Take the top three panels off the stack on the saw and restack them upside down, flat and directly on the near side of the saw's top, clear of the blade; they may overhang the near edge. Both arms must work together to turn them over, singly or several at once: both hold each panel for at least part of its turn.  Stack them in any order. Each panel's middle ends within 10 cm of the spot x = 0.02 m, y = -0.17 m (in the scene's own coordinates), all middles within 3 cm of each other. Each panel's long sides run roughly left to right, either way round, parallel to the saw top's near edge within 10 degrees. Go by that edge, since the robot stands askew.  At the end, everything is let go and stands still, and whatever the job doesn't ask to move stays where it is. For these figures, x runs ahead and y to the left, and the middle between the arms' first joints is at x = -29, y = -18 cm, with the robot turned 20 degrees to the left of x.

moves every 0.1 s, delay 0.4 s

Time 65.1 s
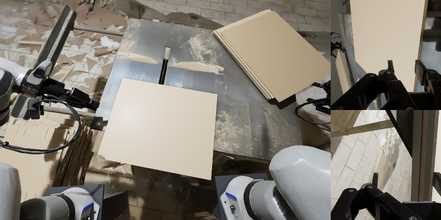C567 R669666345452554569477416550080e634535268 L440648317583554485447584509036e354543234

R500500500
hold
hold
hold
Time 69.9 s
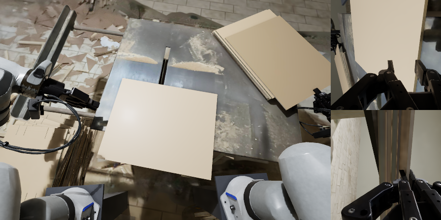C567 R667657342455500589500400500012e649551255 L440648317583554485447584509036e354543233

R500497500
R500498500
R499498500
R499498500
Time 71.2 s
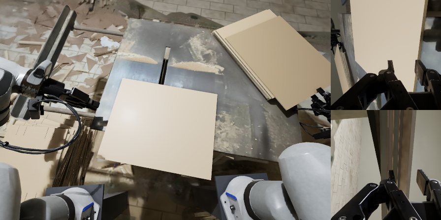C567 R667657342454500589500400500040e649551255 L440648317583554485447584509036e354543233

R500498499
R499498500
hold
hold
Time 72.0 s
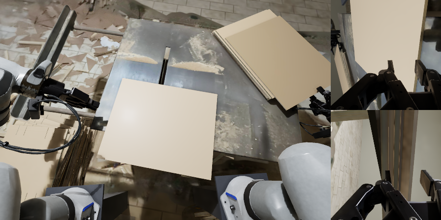C567 R666657343453500588500400500048e649551256 L440648317583554485447584509036e354543233

R494500514500501500493 L500500500500500500531
R495501512 L500500500500500500522
R499500505500501500462 L500500500500500500513
R501500501500501500462
R501500500500501500465
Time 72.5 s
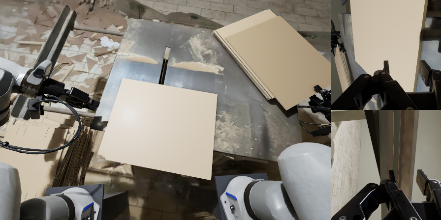C567 R664657347452500588501400500037e649551257 L440648317583554485447584509057e354543233

R501500500500500500475
R501500500500500500485
R501504500499501499493
R501504500499501500493
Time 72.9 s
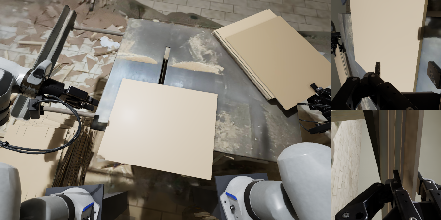C567 R664657348453500588501400500015e648551258 L440648317583554485447584509070e354543233

R501504500499501500493
R501504500
R501504500
R501504500
R501504500
R501496500 L501497502500500499500
R501488500 L502493505500500498500
R500473499500500499493 L504487509500499495500
R499461499 L505485511499499494500
R497459498501499501493 L505485510499499493500
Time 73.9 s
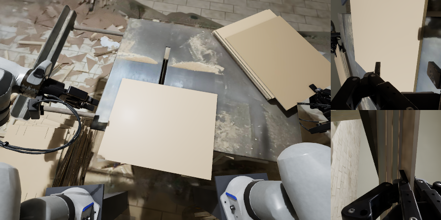C567 R664656348453500588501400500006e647549258 L440648317583554485447584509070e354544233

R490461497502497501493 L505485510499500494500
R485463497503495501493 L507484511499500494500
R482462496502494501493 L507484511499500494500
R489473498502497501493 L505491508499500496500
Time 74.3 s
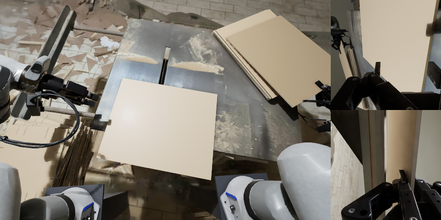C567 R663645347453502588500400502006e643541257 L442642320587547486453588508070e353546234

R484477496502496501493 L504491507499499496500
R476478495502493502493 L506488508499499495500
R469470494502491501493 L508484510499500494500
R482476497501495501493 L505490508499500496500
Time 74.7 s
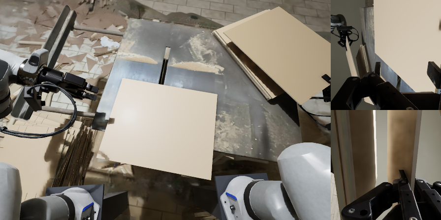C567 R658633346447502585499400502006e637532255 L444636324591540486460592507070e351550234

R481481497502495501493 L506491508499500496500
R474483495502492501493 L507488508499499495500
R465477494502489501493 L509485510499499494500
R478481497501494501493 L506491508499500496500
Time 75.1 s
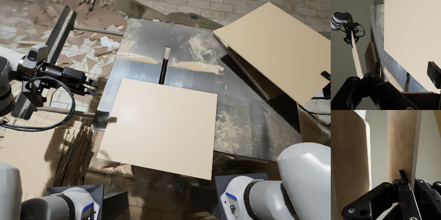C567 R648626344439502579499400502006e632526255 L447631327593534486467594506070e350553235

R480484496502494502493 L506491507499500496500
R474484494502493502493 L507488509499500495500
R464480493502489501493 L509485510499500494500
R477483497501494500493 L507491507499500496500
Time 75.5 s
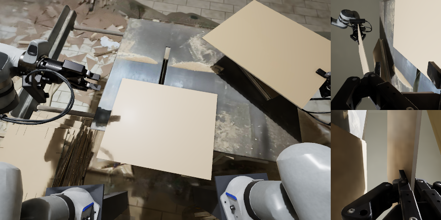C567 R637621342430502572499400502006e626522255 L450626330595527487474596504070e349556237

R479486496501494502493 L507492507499500496500
R475485494502493502493 L508489508499499495500
R463482493502489502493 L510486510499499494500
R476485497501493501493 L508491507499500497500
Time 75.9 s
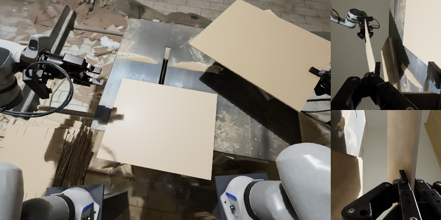C567 R626617340423503564498400502006e622519255 L453621333597520487480598503070e348559239

R478487496501494502493 L508492507499500497500
R475487494502492502493 L509489509499499496500
R463483492502489502493 L511486510499499494500
R476486497501493501493 L508492507499500496500
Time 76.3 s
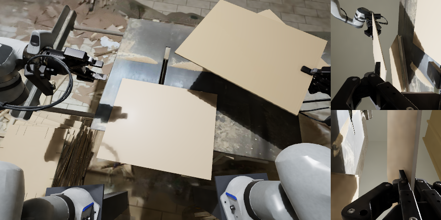C567 R614613338416502555499400502006e617516255 L456617335598514487486599502070e347562241

R479488496501494501493 L507493507499500497500
R475487494501492502493 L508491508499499496500
R462485492501489502493 L511487509499499495500e498515507
R475487496501493501493 L508493506499500497500
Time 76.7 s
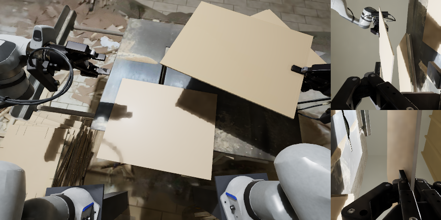C567 R603610336410502544499400501006e613514256 L459612338599508488493600501070e347565243

R479489496501494501493 L505497504500500498500
R475488494501493502493 L503498504
R464487493501490503493 L504496504499500498500
R475489496501493502493 L504497504
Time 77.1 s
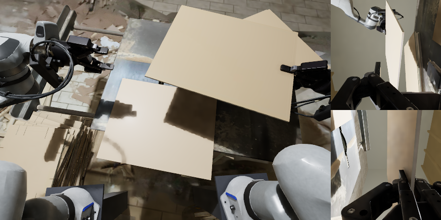C567 R591607334406502534498400501006e608511257 L463608340599502488498600500070e346568245

R484490497501495502493 L502500502
R486491496501495502493
R482491496501494502493
R484492498501496502493
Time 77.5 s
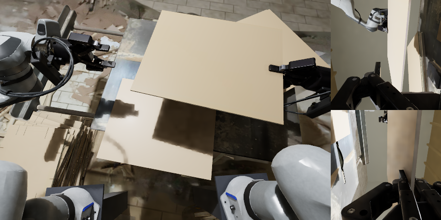C567 R580605331403502523498400501006e604510257 L464606341599500488500600500070e346570246

R490492498500498502493
R492492499500498502493
R494492500
R494492500501498502493
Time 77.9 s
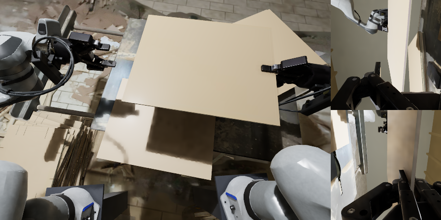C567 R574605330401502516498400501006e601509258 L464606341599500488500600500070e346570247

R495493499
R493492499501498502493
R491493499501497502493
R495493500501498502493
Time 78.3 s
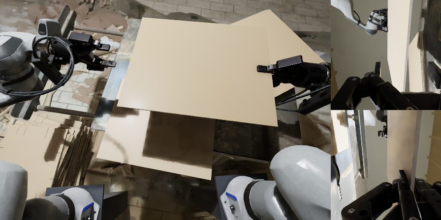C567 R572604330401502514498400501006e600509258 L464606341599500488500600499070e346570247

R499493500
R502493500
R501493500
R500493500
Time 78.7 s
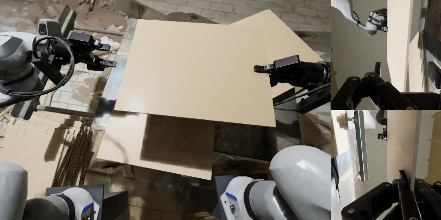C567 R569604329401502511498400501006e599509258 L464606341599500488500600499070e346570247

R500493500
R500496500
R500498500
hold
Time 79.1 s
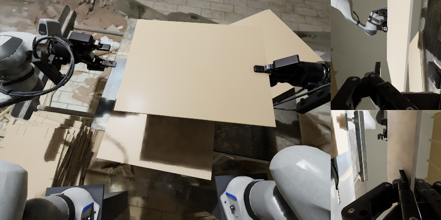C567 R569603329401501511499400501006e599509258 L464606341599500488500600499070e346570247

hold
L513499499
L526498497
L537498497500499500480
L536497497500499500480
L522498497501499500482
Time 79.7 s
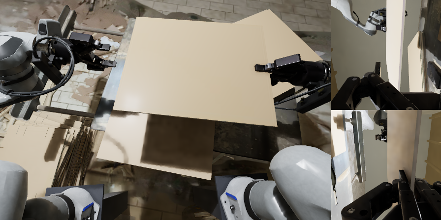C567 R569602329401500511500400500006e599509258 L465606341599500488500600499070e347571248

L514498498500499499460
L512498498500499499460
L510495498500500500460
L505493500500500500461
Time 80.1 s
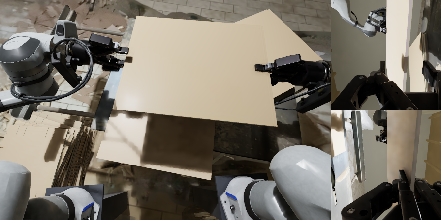C567 R569602329401500511500400500006e599509258 L479606340599501488499600500049e348572253

L499491501500500500471
L498493499500500500481
R501502500495500500493 L499494499495500501490
R501503500490500500493 L499496499490500501493
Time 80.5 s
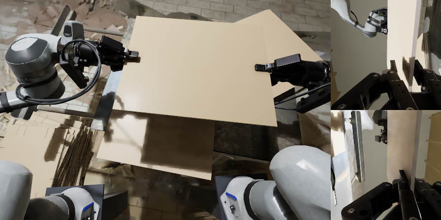C567 R569602329401500511500400500006e599509258 L483604340599500488500600500019e348572255

R501503500479500502493 L499497499480500502493
R501502501470500503493 L499497499471500503493
R501502501461500504493 L499497500462500505493
R500502501455499504493 L498497501455500506493
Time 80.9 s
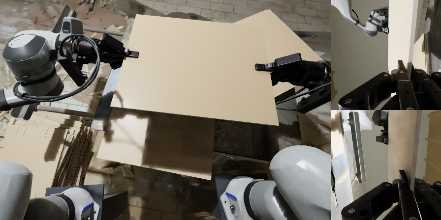C567 R569602329401499511502400507006e599509258 L482603339599500488499600492006e349570255

R500501501450499505493 L499497501450500506493
R501501501448499505493 L499498502448499506493
R501501501449500505493 L499498501448499506493
R501500501468500503493 L499498502471500503493
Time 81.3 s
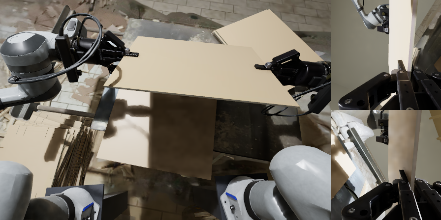C567 R569602329401499512509427568006e599509258 L482603339599500488492573432006e353558256

R500500501467500504493 L499498502470500503493
R500501500452500505493 L499499501454500505493
R500501501450500506493 L499498500448500507493
R501501501470500503493 L499496502471500504493e513482501
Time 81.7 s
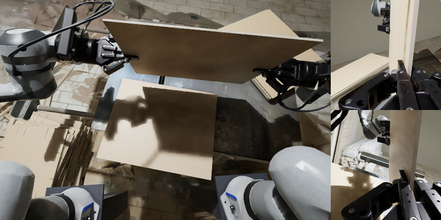C567 R569602329401499512512474596006e599509259 L482603339599501488489525404006e359547258

R501501501468499503493 L499498501471500503493e509489502
R500502500452499505493 L498500500454499504493
R500502501448499505493 L499498501450500506493
R502502502450500505493 L500496503452500506493
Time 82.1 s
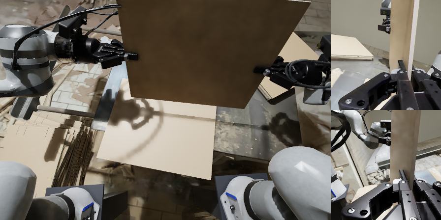C567 R569602329401499512511534593006e599509259 L482602339599502488489464407006e365539260

R502502502456500504493 L500497503458500505493
R500503501462499504493 L498499501463499504493
R500503501471499503493 L498498501472499503493e506495500
R500502501478500502493 L499498502479500502493e504496500
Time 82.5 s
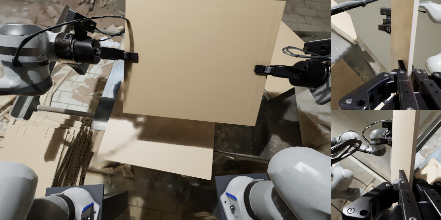C567 R569602329401499512505588546006e599509259 L482603339599501488495411454006e370533261

R501502501488500500540 L499498502489500501493
R500502500497500499540 L499498502
R500502500500499499540 L499498501
R500503500500499499540 L499498500
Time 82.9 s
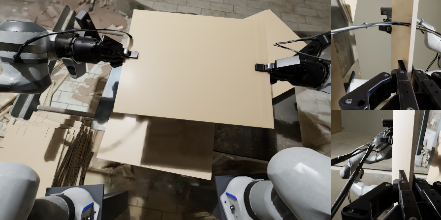C567 R569602329401499512499600502006e599509259 L482603339599500488500400498006e375529262

R500503500500500499540 L499498500
R501503500500500499540 L499498500
R501503500499500499535 L499498500
R500503500499500499526 L500497500
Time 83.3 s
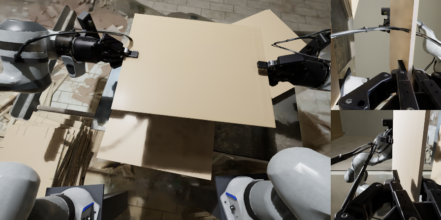C567 R569601329401499512499600500035e599509259 L482603339599501488501400500006e375529262

R500504500500500499517 L501496500
R500504500500500499508 L500497500
R500504500
R500504500
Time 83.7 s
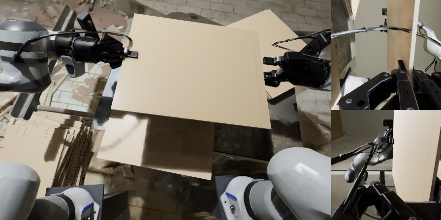C567 R569601329401499512499600500072e599509259 L482603339599501488501400500006e375529262

R500504500
R500504500
R500504500
R499502500
hold
R505501500
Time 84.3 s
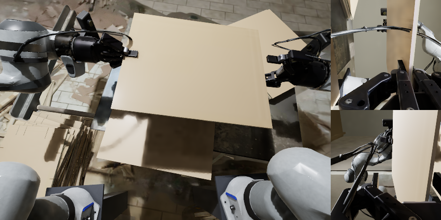C567 R569602329401499512499600500080e599509259 L482602339599500488500400500006e375529262

R512501499
R525500497 L498502498
R534499495 L496504495
R525499497 L496503496
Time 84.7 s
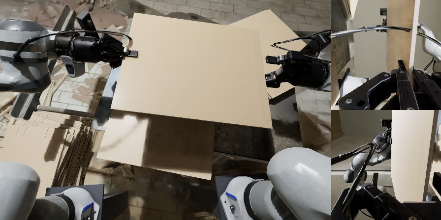C567 R570602329401500512500600500080e600509259 L482602339599500488500400500006e375529262

R523500497 L492508492500501502493
R525500497 L488512488500501503493
R527499497 L489512487
R526499496 L487514486501501502493
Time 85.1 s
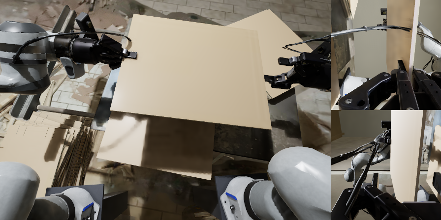C567 R581602328401500513499600500080e604511260 L481603338599500488500400500006e375528261

R523501496 L485520483501502503493
R524499498 L484521483500502504493
R518499497 L484519483500501502493
R510500498 L485522484501502503493e492505496
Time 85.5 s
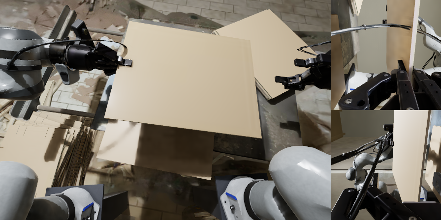C567 R591603327401500513500600500080e610513260 L476609332599505487504400499006e375527258

R507500499 L485524483500502503493e492506497
R506499500 L485525485500501503493
R502499499 L486527486501501502493
L488527486501502503493
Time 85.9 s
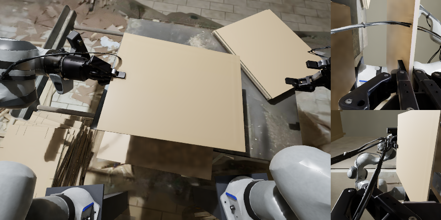C567 R598603326401500512500600500080e613515261 L470617326599509485508400499006e374527256

L490527488
L489529489500501502493
L490529489500501502493
L492526490
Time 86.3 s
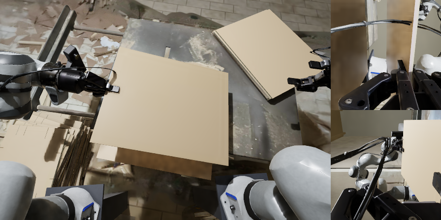C567 R599602326401500512500600500080e614515261 L463629319598513484513401498006e370530256

L494522493500502502493
L497523496
L499522500e488520508
L501519501e487521507
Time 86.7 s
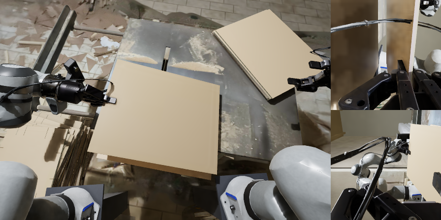C567 R599602326401500512500600500080e614515261 L459638315597515483514401498006e367534258

L500517500
L498515500501500507514
L499514500503500513508
L499516499504501518519
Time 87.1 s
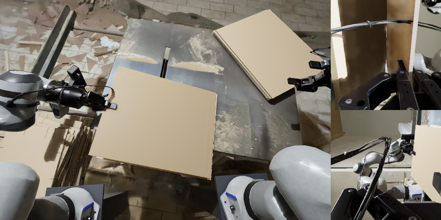C567 R599602326401500512500600500080e614515261 L459646314597515482515401498006e365538260

L500516498503501519510
L498517500503500519520
L497516501504500519510
L493513501503500514510
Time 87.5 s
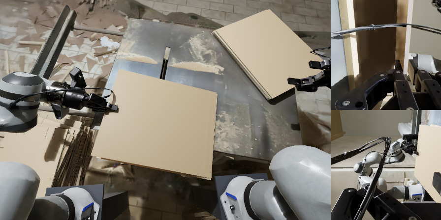C567 R599602326401500512500600500080e614515261 L458651314594529483528404495016e367536261

L490512502502500510500
L485508503501500505500
L483505503
L479502504
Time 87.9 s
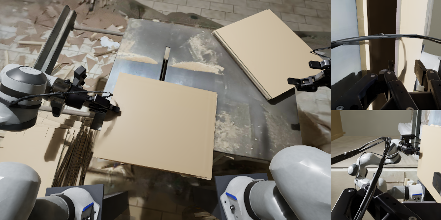C567 R599602326401500512500600500080e614515261 L457656314585551484550414491036e376527260

L476502505
L475495504
L479489503
L482489502
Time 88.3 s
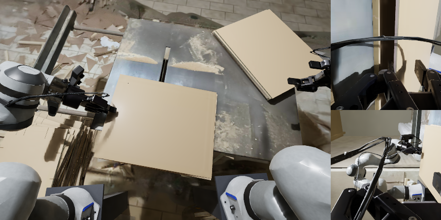C567 R599602326401500512500600500080e614515261 L450657316583554485553416491036e379524259

L491496501e501497494
L495497502
L495495501
L494493501
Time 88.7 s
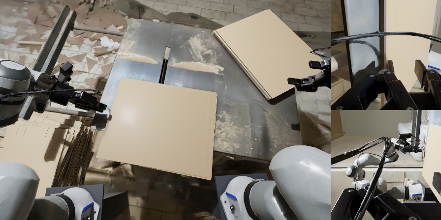C567 R599602326401500512500600500080e614515261 L443653317583554485553416491036e379523256

L495494501
L496496501
L495496501
L495496501
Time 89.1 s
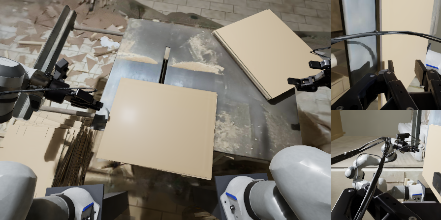C567 R599602326401500512500600500080e614515261 L442650317583553484553415491036e381521254

L496496501
L497499501
L497502501
L497503501
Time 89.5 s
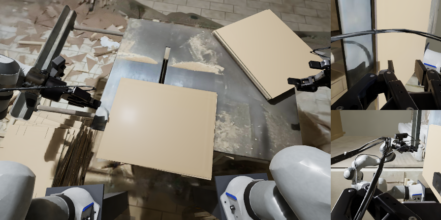C567 R599602326401500512500600500080e614515261 L441647317583553484553415491036e383518253

L497503501
L497503501
L498503501
L498503501
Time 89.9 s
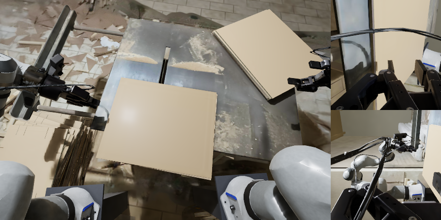C567 R599602326401500512500600500080e614515261 L441646317583554485553416491036e384517252

L498503501
L498503501
L498503501
L498503500
L498503500
L499502500
L499502500
L499502500
L499502500
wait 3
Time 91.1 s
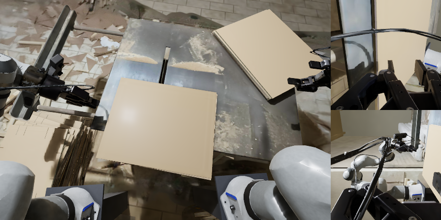C567 R599602326401500512500600500080e614515261 L440647318582555485554416490036e384518252

done
